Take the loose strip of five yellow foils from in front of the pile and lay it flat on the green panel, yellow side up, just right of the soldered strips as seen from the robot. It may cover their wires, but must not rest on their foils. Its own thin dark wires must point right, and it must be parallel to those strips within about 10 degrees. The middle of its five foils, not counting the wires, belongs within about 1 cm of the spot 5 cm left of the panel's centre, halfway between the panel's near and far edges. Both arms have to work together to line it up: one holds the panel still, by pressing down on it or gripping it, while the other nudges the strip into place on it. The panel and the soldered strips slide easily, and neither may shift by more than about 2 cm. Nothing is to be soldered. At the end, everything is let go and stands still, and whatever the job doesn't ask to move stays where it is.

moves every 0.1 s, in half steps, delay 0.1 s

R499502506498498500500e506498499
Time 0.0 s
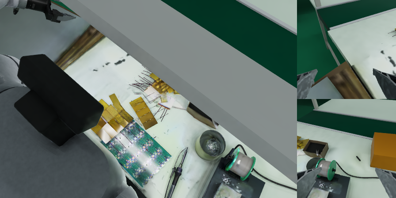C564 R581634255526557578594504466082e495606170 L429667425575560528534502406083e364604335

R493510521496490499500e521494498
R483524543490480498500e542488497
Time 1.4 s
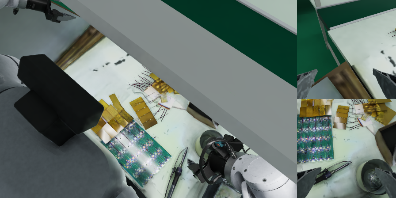C564 R530670294467585542573495568082e554593193 L429667425575560528534502406083e364604335

R393544485489452502500e557496578
R419530487494462499500e543494566
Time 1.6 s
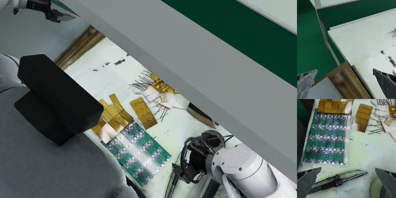C564 R519675292460586531561500579082e560592200 L429667425575560528534502406083e364604335

R443518490498472498500e530496551
R463512490498482500500e516500530
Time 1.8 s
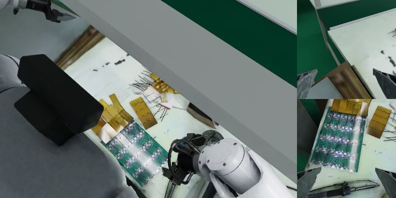C564 R513677291458586527552499585082e563592205 L429667425575560528534502406083e364604335

R484504497498492500500e507500514
R494500499
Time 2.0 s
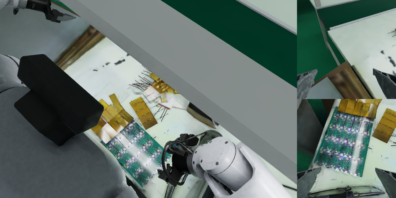C564 R512678291457587525550500587082e564592207 L429667425575560528534502406083e364604335

hold
hold
